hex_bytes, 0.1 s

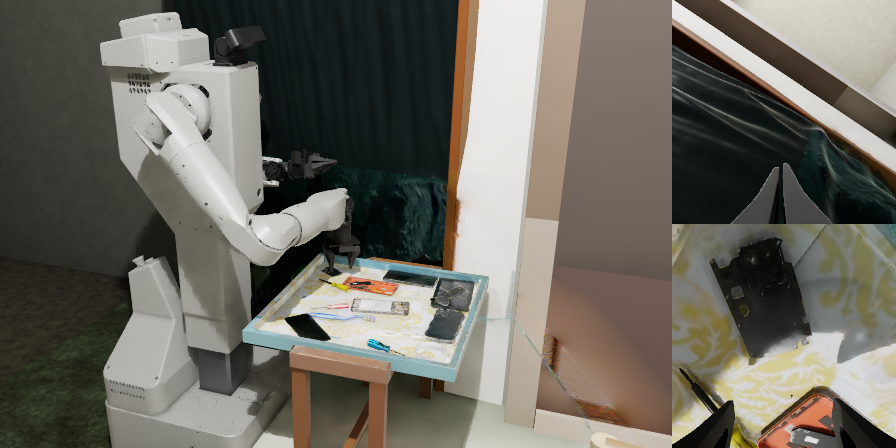R 16 836 1898, -1 100 -1, 95 1 33, 60. L -9 533 2040, 91 -26 -34, 3 83 -56, 3. Camera 877, 0 34 94, 100 0 0

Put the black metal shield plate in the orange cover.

88B7D98027F980277F514800800800800800800F86
